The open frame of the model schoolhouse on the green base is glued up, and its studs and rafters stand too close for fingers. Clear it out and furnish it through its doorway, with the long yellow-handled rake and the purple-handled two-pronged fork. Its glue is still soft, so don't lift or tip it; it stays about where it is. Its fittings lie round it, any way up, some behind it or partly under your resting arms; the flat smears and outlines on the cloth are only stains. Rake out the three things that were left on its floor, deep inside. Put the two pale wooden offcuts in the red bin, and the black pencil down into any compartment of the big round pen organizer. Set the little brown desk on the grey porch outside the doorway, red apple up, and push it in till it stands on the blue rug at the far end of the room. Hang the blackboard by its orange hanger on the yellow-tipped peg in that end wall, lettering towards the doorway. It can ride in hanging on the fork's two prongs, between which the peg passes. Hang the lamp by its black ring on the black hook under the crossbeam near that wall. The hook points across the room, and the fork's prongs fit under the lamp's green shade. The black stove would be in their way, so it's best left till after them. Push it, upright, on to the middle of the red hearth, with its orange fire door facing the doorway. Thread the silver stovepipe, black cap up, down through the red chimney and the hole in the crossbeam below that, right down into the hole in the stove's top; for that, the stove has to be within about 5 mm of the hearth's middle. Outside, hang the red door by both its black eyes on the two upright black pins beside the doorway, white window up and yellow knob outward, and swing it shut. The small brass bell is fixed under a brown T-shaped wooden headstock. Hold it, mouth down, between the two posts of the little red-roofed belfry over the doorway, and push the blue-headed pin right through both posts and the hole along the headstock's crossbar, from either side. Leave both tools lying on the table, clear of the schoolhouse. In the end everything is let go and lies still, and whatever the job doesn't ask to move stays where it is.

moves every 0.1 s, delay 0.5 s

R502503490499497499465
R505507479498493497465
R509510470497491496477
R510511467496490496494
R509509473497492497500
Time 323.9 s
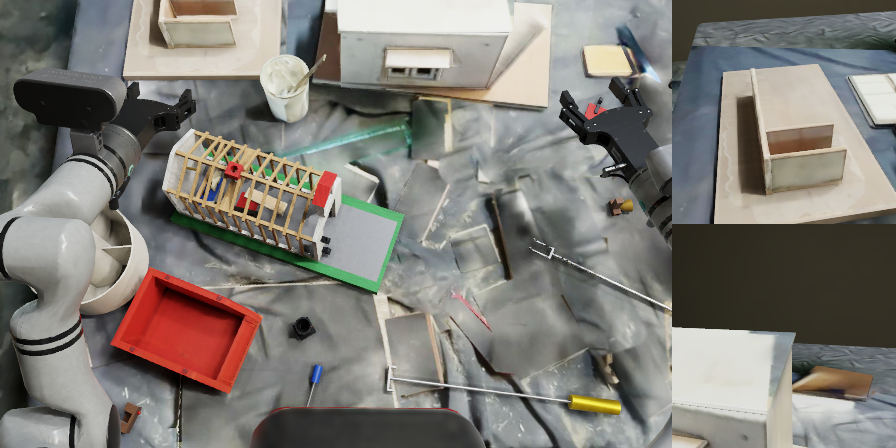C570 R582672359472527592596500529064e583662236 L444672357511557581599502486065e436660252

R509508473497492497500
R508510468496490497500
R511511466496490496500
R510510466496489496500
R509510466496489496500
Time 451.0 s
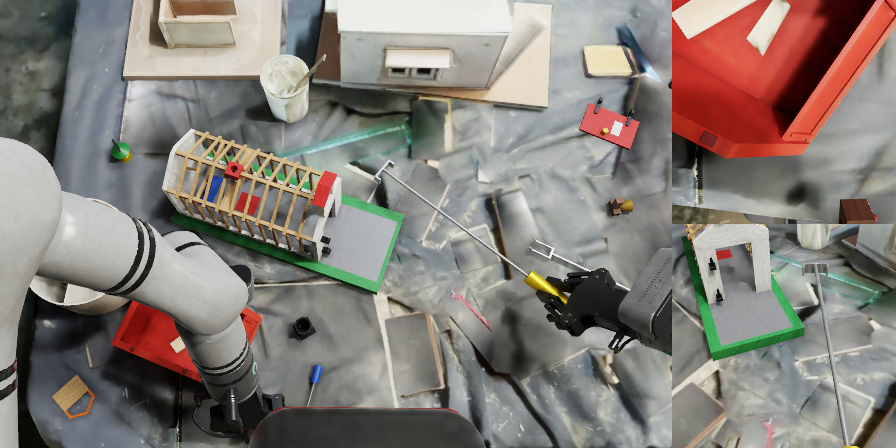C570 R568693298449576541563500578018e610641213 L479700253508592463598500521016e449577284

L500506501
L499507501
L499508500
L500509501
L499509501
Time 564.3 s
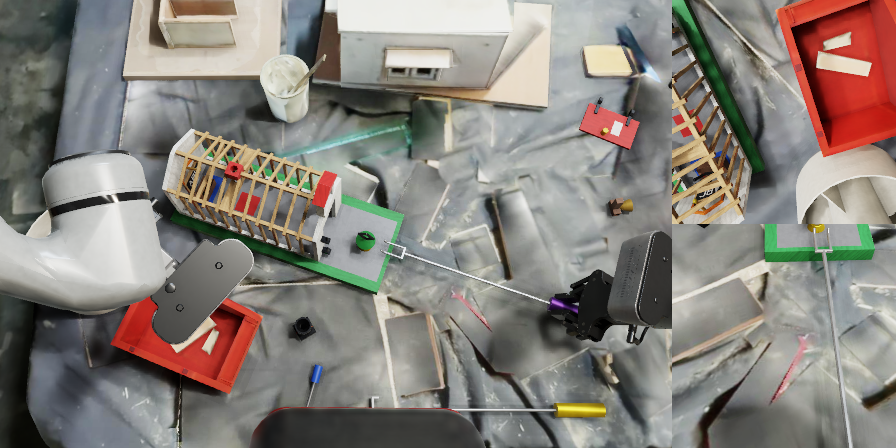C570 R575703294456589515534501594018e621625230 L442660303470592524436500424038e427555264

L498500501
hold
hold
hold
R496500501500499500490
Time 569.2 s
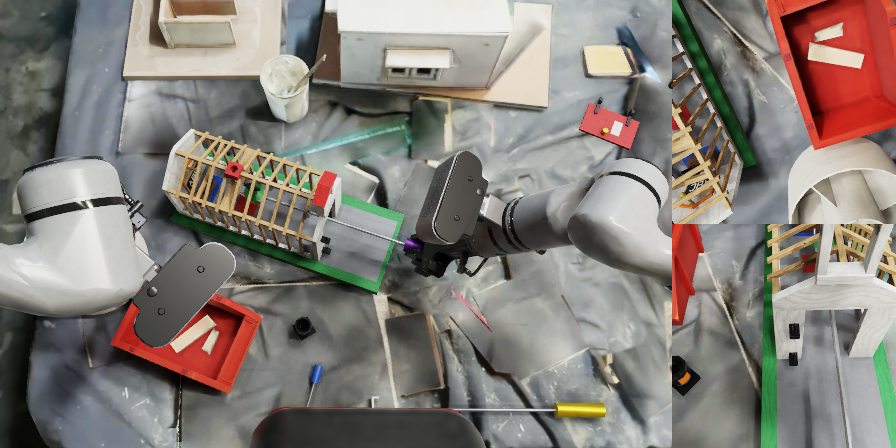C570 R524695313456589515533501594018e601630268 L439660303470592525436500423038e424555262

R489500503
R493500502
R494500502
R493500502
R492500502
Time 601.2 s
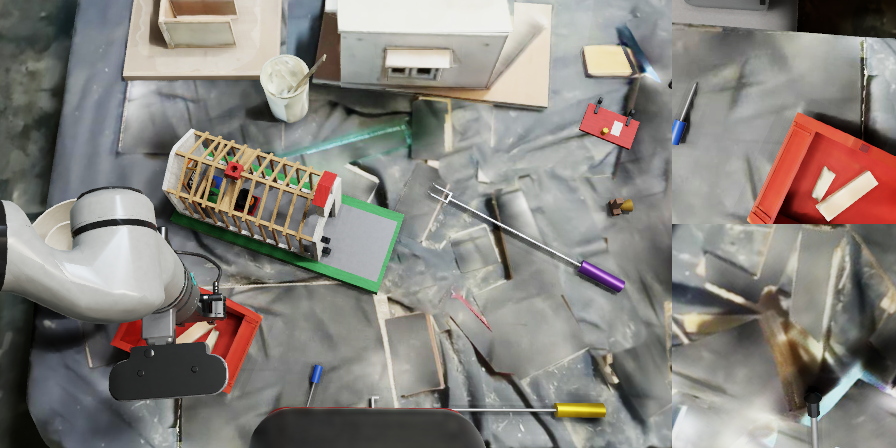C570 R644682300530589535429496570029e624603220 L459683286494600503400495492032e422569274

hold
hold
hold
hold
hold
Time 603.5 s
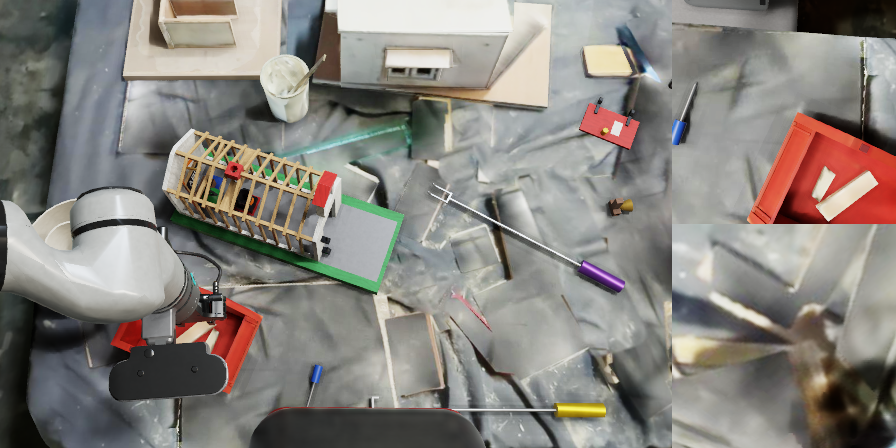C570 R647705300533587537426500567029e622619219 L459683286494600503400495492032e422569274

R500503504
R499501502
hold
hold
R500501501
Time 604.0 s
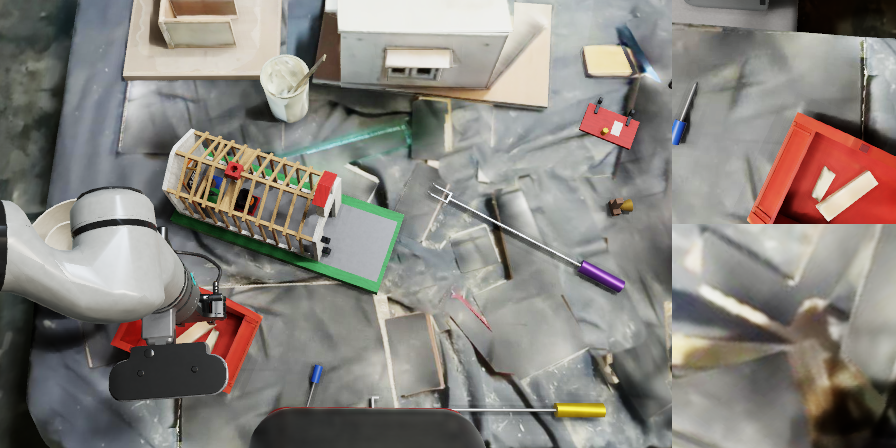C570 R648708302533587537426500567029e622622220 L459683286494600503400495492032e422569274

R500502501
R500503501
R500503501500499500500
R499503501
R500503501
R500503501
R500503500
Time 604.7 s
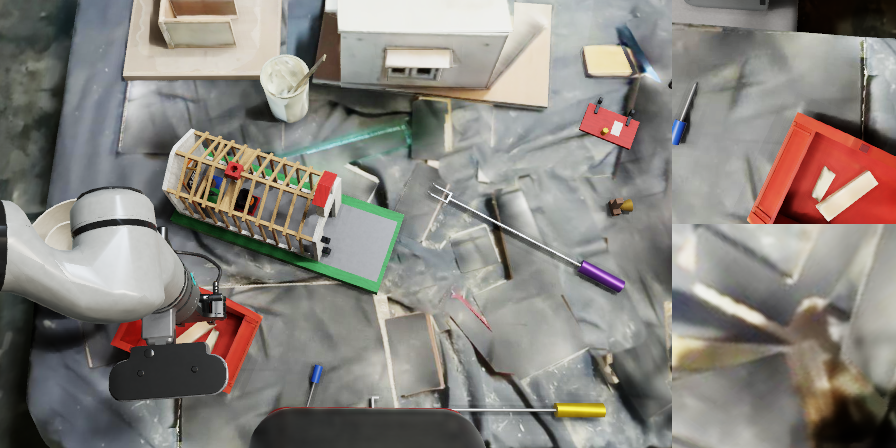C570 R648709302533587537426500567029e621622221 L459683286494600503400495492032e422569274

R499503499
R499503499
R500500500
hold
hold
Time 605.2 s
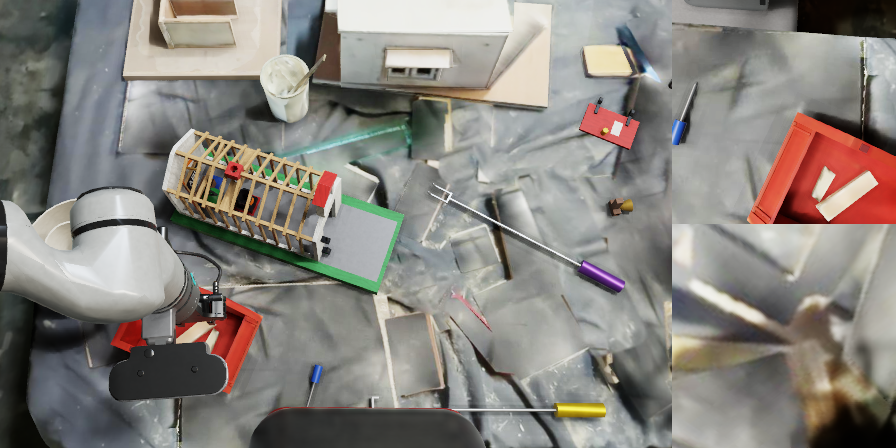C570 R648710303533586538425500566029e621623221 L459683286494600503400495492032e422569274

hold
hold
R500501500500500500487
R500502500500500499487
R500502500501500499491
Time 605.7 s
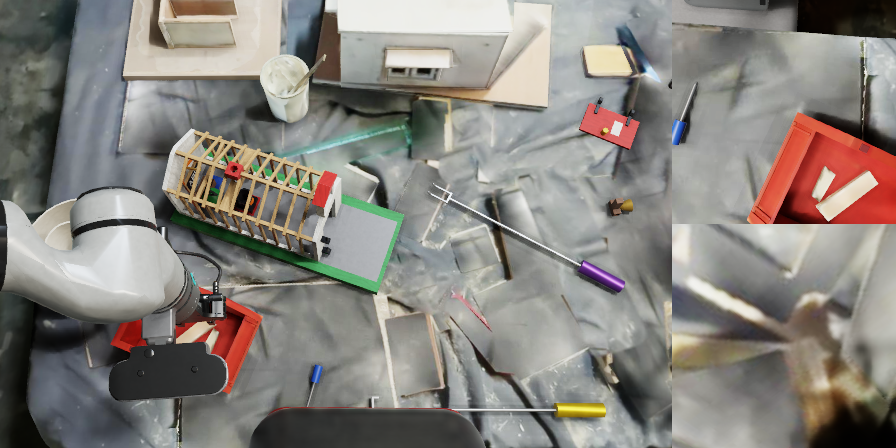C570 R648710303533586538425500566029e621623221 L459683286494600503400495492032e422569274

hold
hold
hold
hold
hold
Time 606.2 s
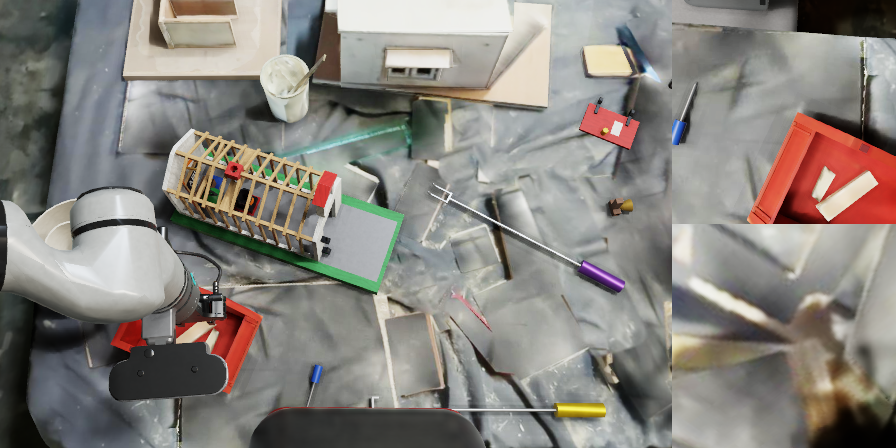C570 R648710303534586538425500566016e621623221 L459683286494600503400495492032e422569274

R500500500500500501485
R500500500500500501485
R501499500500500500490
R501499500500500500490
R501500500500500500490
hold
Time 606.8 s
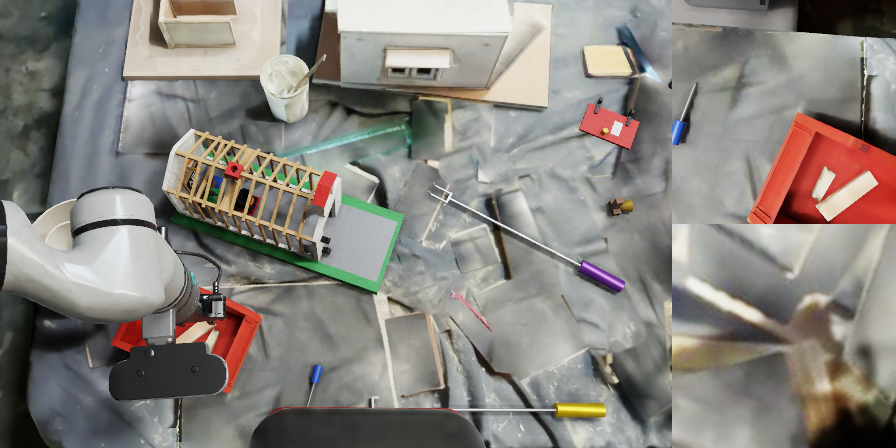C570 R648710303533586539425499566011e621623221 L459683286494600503400495492032e422569274

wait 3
R500488500
R499477500
R488469503499501501490
R476469504498502504490
R468476509498502505490
R468484508498503505490
R465487509498502506490
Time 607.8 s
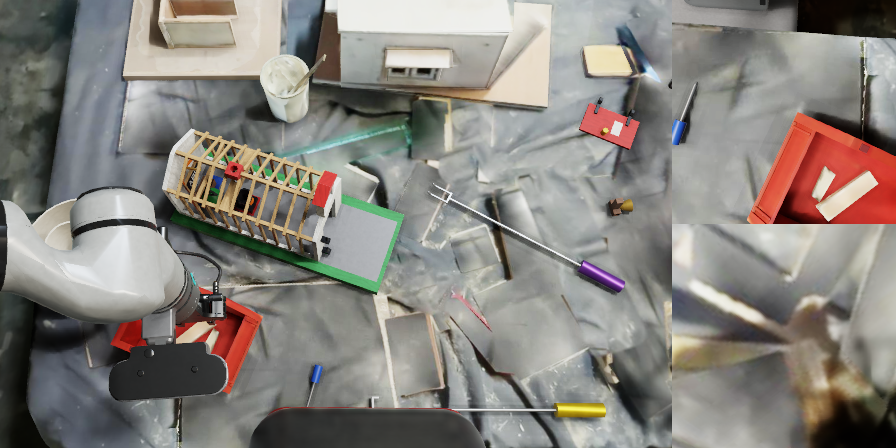C570 R648706303533586539425499566011e622621221 L459683286494600503400495492032e422569274

R480492506499501503490
R479491506499501503490
R472490505498502505490
R464487510498501506490
R479492507499501503490
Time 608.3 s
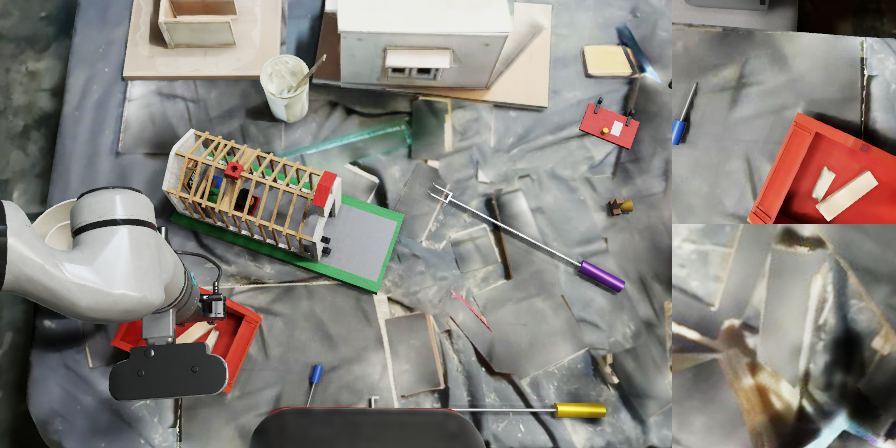C570 R633696305527591533429495570011e624615227 L459683286494600503400495492032e422569274

R478492506499501503490
R471491504498503505490
R463488509498502506490
R478492506499500504490
R478492506499500504490
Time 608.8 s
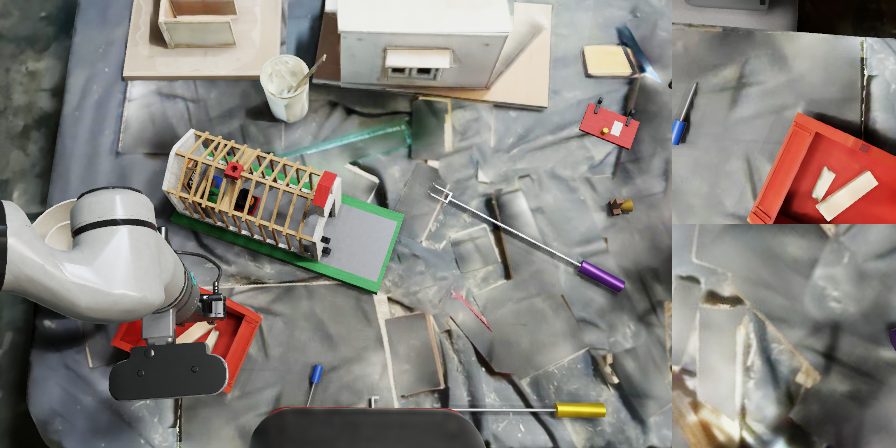C570 R620691308521594529432492573011e623614236 L459683286494600503400495492032e422569274

R471490506498503505490
R463488509498502506490
R477493505499501503490
R478493505499501504490
R471491505498502505490
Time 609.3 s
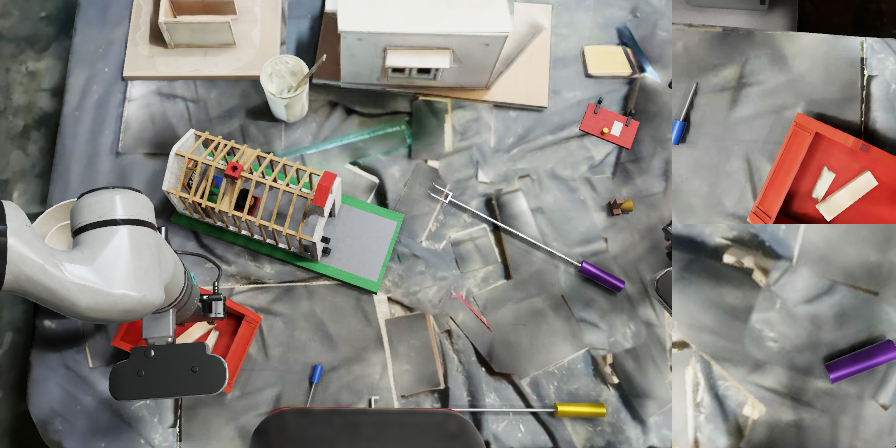C570 R606686310514596525437489577011e621613245 L459683286494600503400495492032e422569274

R464488508498502506490
R477493505499501504490
R477492505499501504490
R470490505497503506490
R463488508497503508490
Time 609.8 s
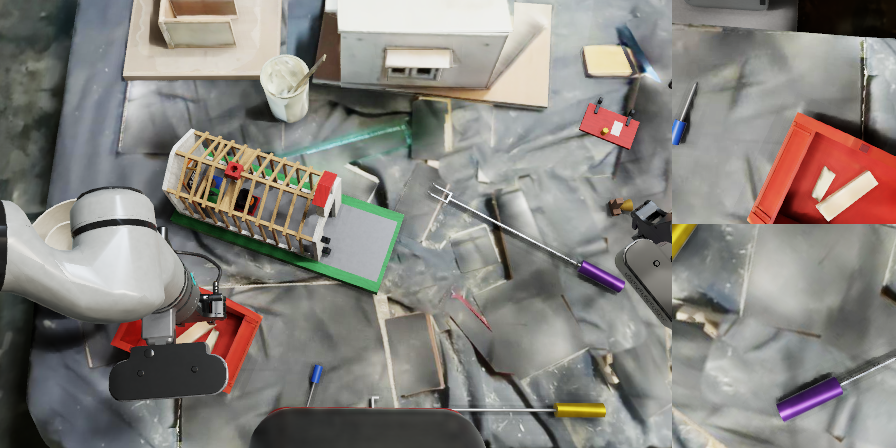C570 R594682312507597522441487579011e618613253 L459683286494600503400495492032e422569274

R478493504499501504490
R478493504499501504490
R470490505497503507490
R463487507497503508490
R477492504498502505490
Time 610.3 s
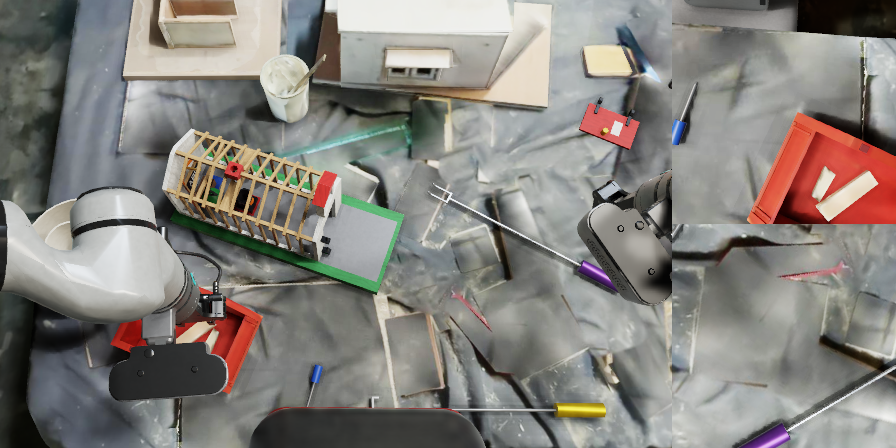C570 R578677315498598517447484583011e612612263 L459683286494600503400495492032e422569274

R477492504498502505490e488504511
R471490505497504507490
R463488507497503509490
R477493503498501506490
R477492503498502506490
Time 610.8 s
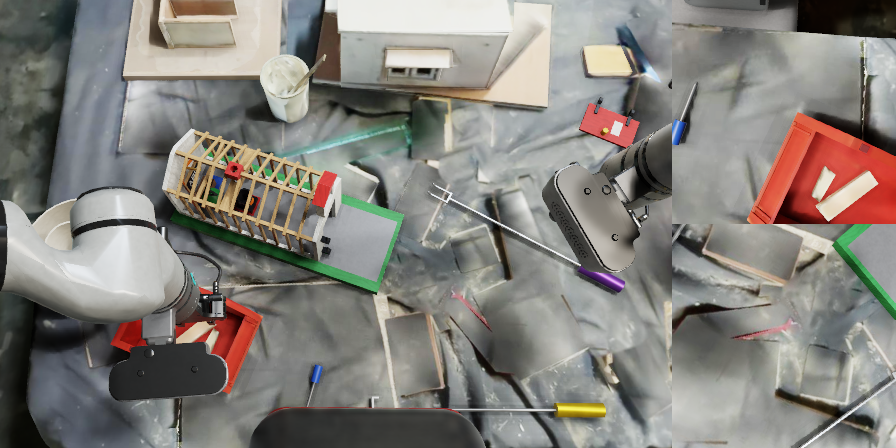C570 R566673318488598513453483586011e606611270 L459683286494600503400495492032e422569274

R470489505497504508490
R463487506497504509490
R477492504499502505490
R477492504499502506490
R470489505497504508490
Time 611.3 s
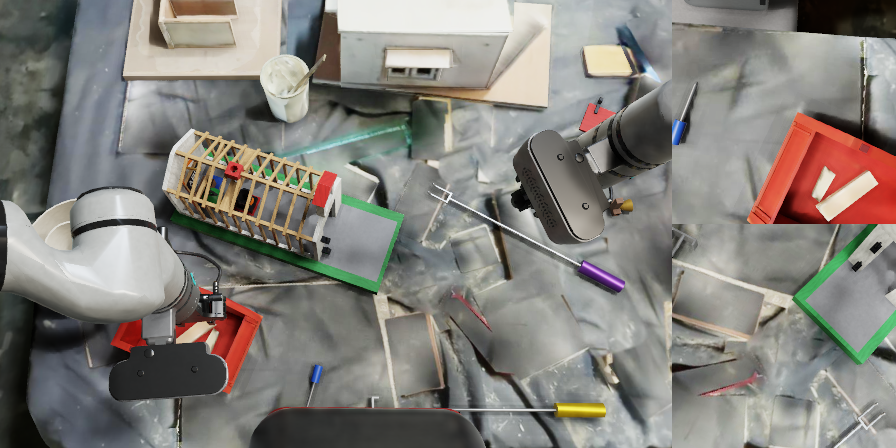C570 R554669320479597510460482590011e601612275 L459683286494600503400495492032e422569274

R463487506496504509490
R476492504498502506490
R477492503498502506490
R470490504497504508490
R463487505497504509490
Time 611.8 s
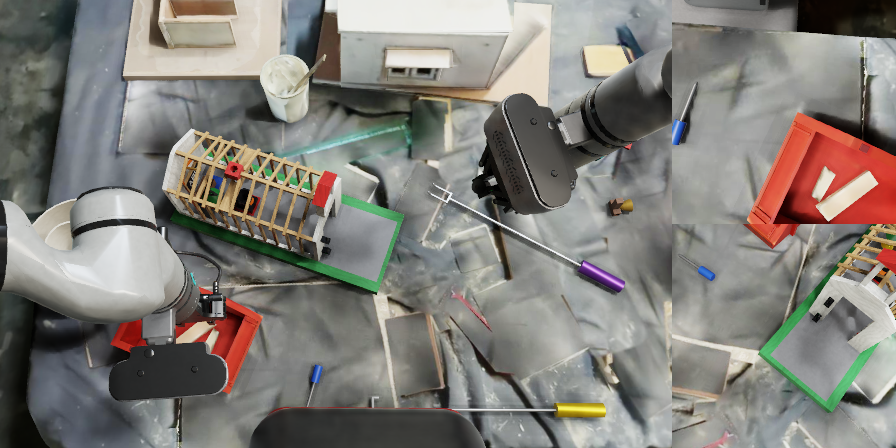C570 R540664322466594507469482593011e595611279 L459683286494600503400495492032e422569274

R477492503498502506490
R476493503498502506490
R469491504497503508490
R462488504497503509490
R477493503498502505490
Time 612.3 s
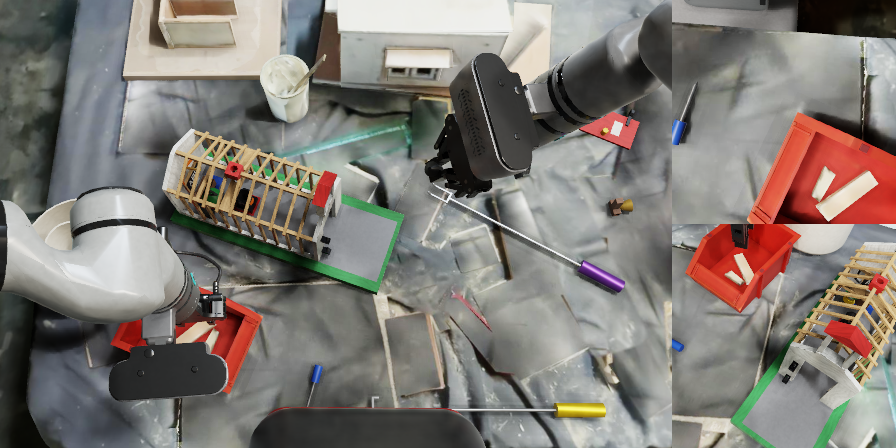C570 R525659325455589505478483596011e589611283 L459683286494600503400495492032e422569274

R476494502498502506490
R469492504497504508490
R463490504497504509490
R476494502498502506490
R476495501498502506490
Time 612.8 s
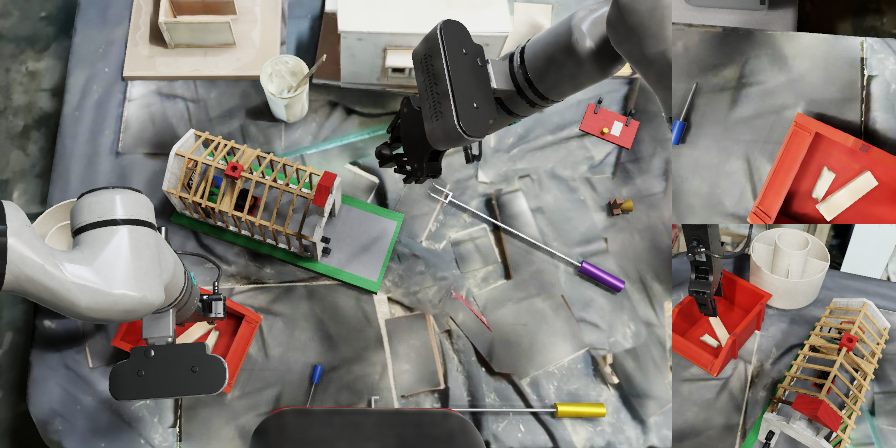C570 R512654327445583504484485598011e583612286 L459683286494600503400495492032e422569274

R469493503497504508490
R462491503496504509490
R477495501498502505490
R477495501498502505490
R469493503497504508490
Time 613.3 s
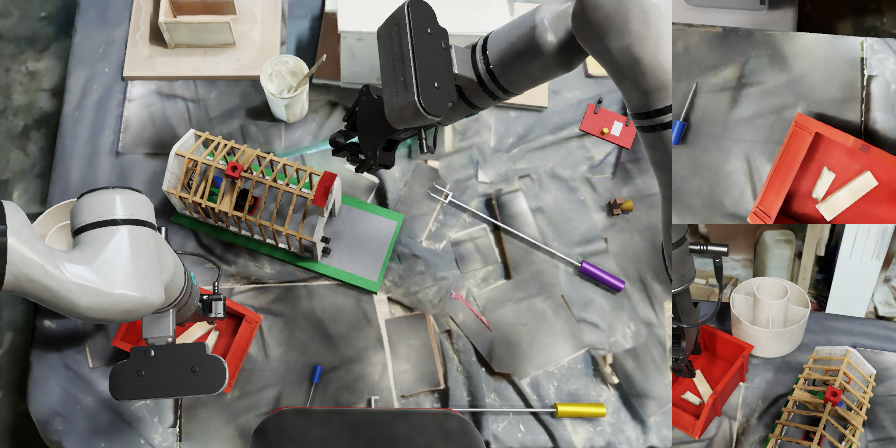C570 R497651329434575504493489599011e577614287 L459683286494600503400495492032e422569274

R465493502497504509490
R476496501498502505490
R481496501498502504490
R481495502498502505490
R482496501499502504490
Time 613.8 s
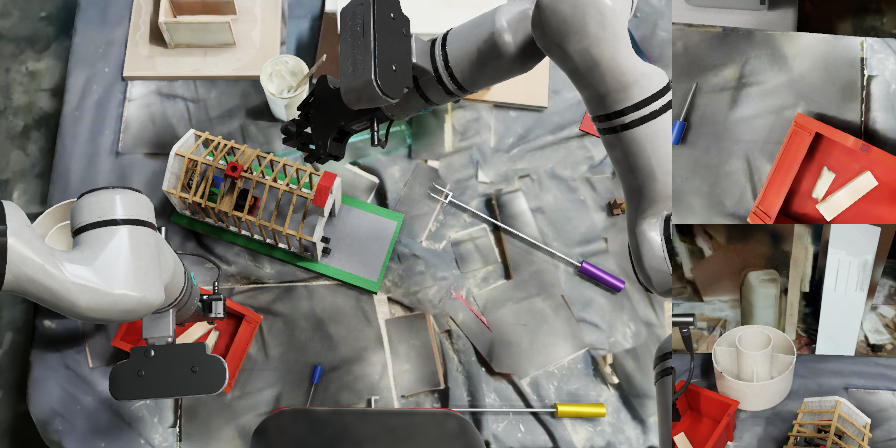C570 R484648330426567505500493600011e572616288 L459683286494600503400495492032e422569274

R485497500499502503490
R487497500499501503490
R490498500
R491498500500500502490
R491498500499501503490
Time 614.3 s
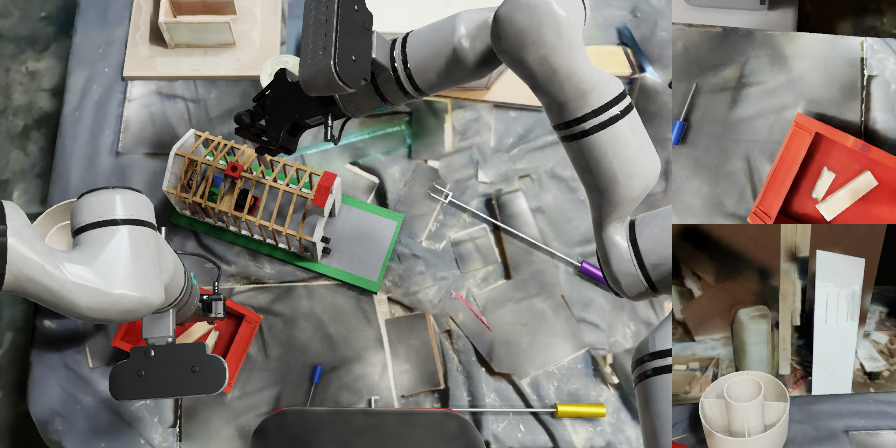C570 R473646332421561506505497600011e567618288 L459683286494600503400495492032e422569274

R492498501
R492498501499501502490
R494498500
R497500499
R499499500
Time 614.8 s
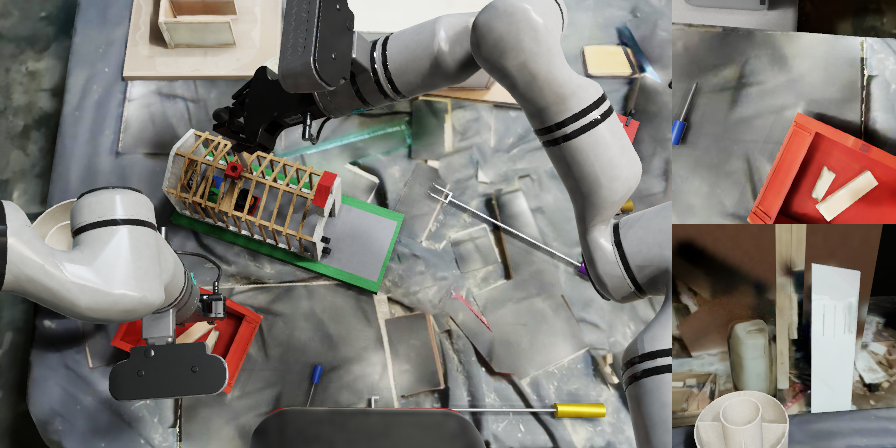C570 R468645332418557506507499600011e564619288 L459683286494600503400495492032e422569274

hold
hold
R499500500501500501490
R499501500502500502490
hold
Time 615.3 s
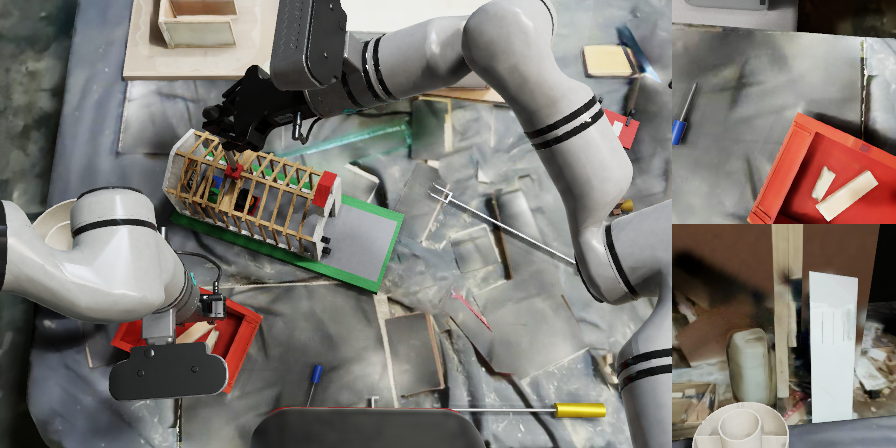C570 R467644332417556506508500600011e563620288 L459683286494600503400495492032e422569274

hold
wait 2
R500502500
R500505500
R500507500
R500508500
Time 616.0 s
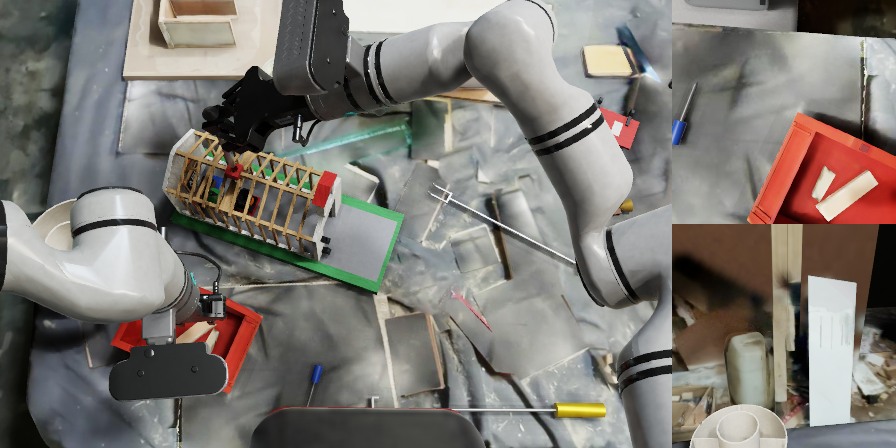C570 R466644332416554507508499600011e564621287 L459683286494600503400495492032e422569274

R500506500
R500507500
R501508500
R501508500
R500507501
R500508501
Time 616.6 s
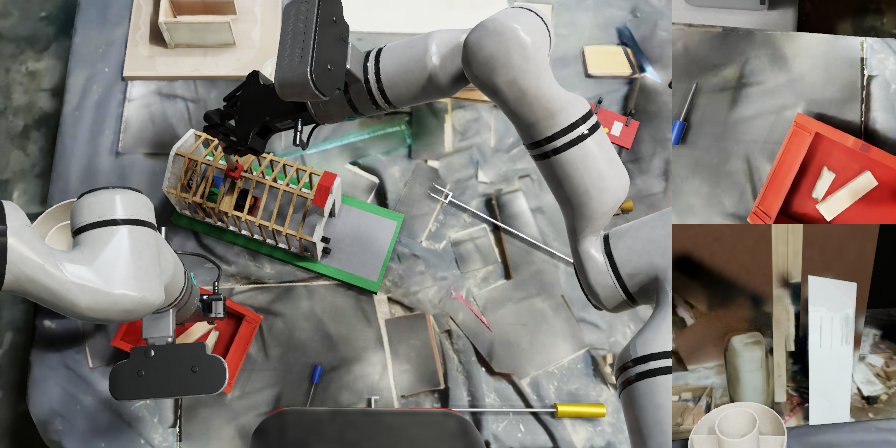C570 R466647332416554507508499600011e564623287 L459683286494600503400495492032e422569274

R501507501
R501507501
R501508500
R501508501
R500508501
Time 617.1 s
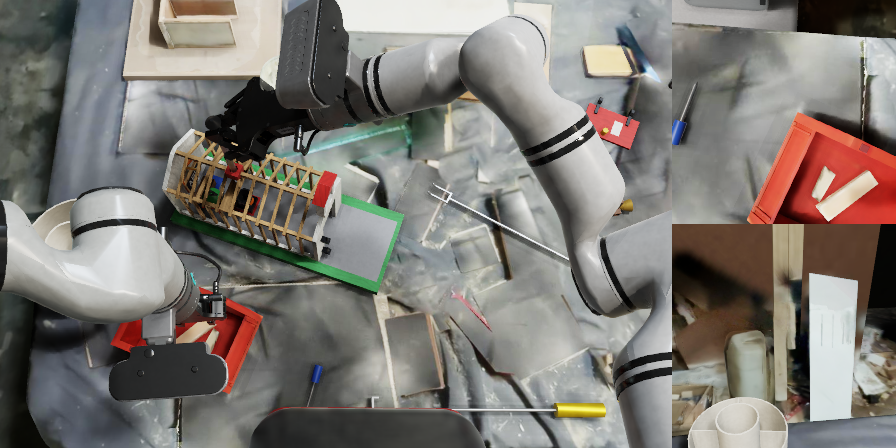C570 R466650332416554507508499600011e564625286 L459683286494600503400495492032e422569274

R500509501
R501508501
R501507500
R501508500
R501508501
